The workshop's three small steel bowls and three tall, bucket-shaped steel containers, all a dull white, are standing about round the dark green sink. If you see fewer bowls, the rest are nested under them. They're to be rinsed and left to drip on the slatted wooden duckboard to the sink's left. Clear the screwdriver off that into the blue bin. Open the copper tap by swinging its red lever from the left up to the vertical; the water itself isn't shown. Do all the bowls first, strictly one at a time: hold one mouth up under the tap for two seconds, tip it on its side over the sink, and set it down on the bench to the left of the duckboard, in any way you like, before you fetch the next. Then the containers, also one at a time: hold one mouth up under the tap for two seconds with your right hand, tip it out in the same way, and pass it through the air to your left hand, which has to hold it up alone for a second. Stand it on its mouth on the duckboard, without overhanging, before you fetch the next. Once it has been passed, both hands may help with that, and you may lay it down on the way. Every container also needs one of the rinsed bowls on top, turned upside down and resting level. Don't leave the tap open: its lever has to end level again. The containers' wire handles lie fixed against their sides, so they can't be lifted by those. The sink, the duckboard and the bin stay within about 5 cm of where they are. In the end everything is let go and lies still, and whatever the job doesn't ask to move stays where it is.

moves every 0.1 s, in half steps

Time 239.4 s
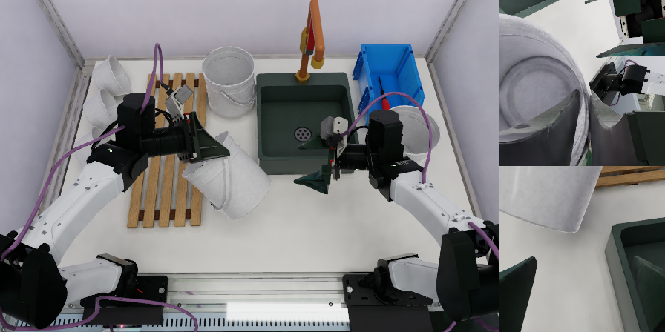C561 R522692357403519518517496598086 L484676359588532534544417465007

R492592464492498506500 L485496496453486451494
R485594467490498507500 L481496498453486451494
R471592476485500507500 L478498499453486451494
R459586477485500507500 L474498501454486453494
R449576484487502506500 L470500503454486453494
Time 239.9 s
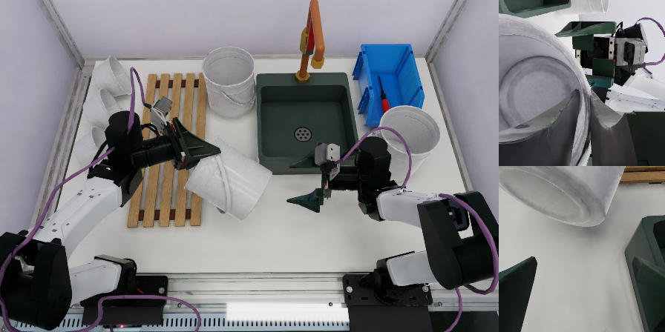C561 R518705352402513512512493599086 L478680362588521542529405488007

R446566497489506505500 L466504507452486454494
R442558507488512503500 L460514510449486455494
R440554514486514502500 L456522514446486454494
R439552520485516500500 L451530514443484458494
R436548528483516501500 L447534514443484458494
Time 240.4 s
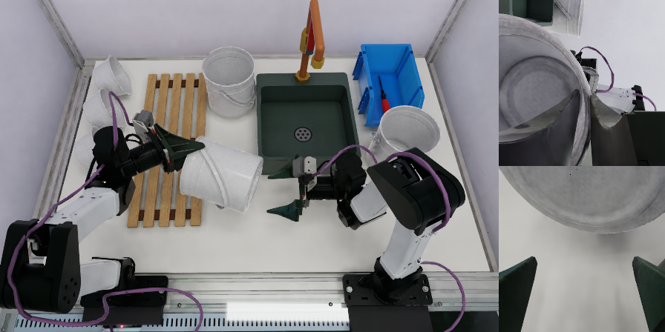C561 R506714349401508506506493600086 L469683367584512552507401512007

R435542535485518500500 L444536513445486462494
R442536536484518499500 L450536510446488465494
R455536532480518496500 L458536504451492470494
R465538529480518494500 L468534497454494473494
R472542526479518492500 L477534493458498475494
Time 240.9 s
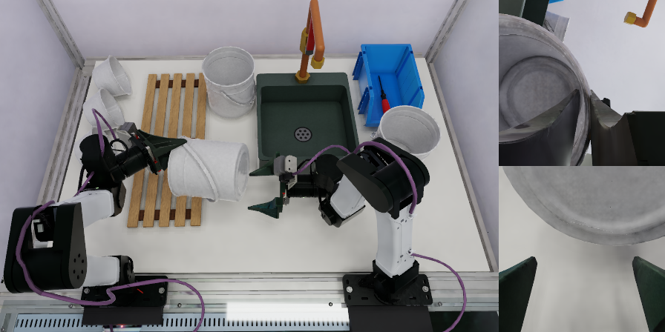C561 R494716352400503505505492600086 L457688373578511562490405530007

R479546521476518491500 L482536491461500478494
R482542519478516490500 L488534488462500480494
R487538519481516491500 L490534487465502481494
R487536519481516491500 L491532486465502481494
R488538517481514491500 L491534486465502481494
